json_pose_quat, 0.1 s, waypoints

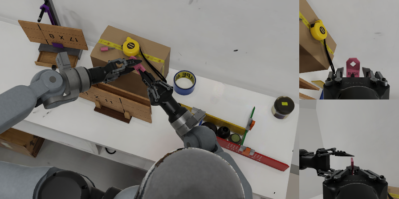R 472 246 305, 44 83 33, 89 -37 -26, 6. L 481 270 314, 72 -60 -35, 10 -41 91, 52. Camera -80 18 1300, 42 15 -90, 34 -94 0
{"right": {"position": [0.472, 0.246, 0.305], "rotation": [0.514, -0.533, -0.226, -0.633], "gripper": 0.006}, "left": {"position": [0.481, 0.270, 0.314], "rotation": [0.481, 0.782, 0.253, 0.305], "gripper": 0.052}}

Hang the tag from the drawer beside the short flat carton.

{"right": {"position": [0.471, 0.246, 0.306], "rotation": [0.517, -0.536, -0.220, -0.630], "gripper": 0.000}, "left": {"rotation": [0.477, 0.785, 0.248, 0.309], "gripper": 0.012}}
